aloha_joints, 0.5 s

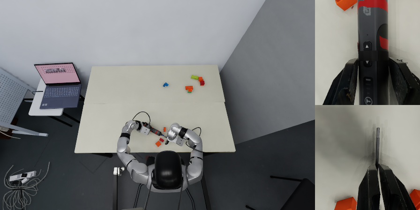R joints -75 -24 64 17 -59 -92 51, 226 -42 20, -2 -4 -100, -88 47 0, 3. L joints -57 49 -54 44 -8 -42 -63, 307 119 30, 4 -64 -76, -82 42 -40, 34. Camera 33 35 1114, 40 2 -92, 1 -100 -2
[-0.992, 0.857, -0.944, 0.761, -0.147, -0.740, -1.096, 0.41, -1.304, -0.420, 1.116, 0.302, -1.028, -1.601, 0.896, 0.03]

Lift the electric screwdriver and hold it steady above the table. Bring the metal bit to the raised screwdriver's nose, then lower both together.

[-0.984, 0.819, -0.955, 0.833, -0.119, -0.786, -1.080, 0.01, -1.300, -0.423, 1.158, 0.271, -1.170, -1.558, 0.740, 0.00]
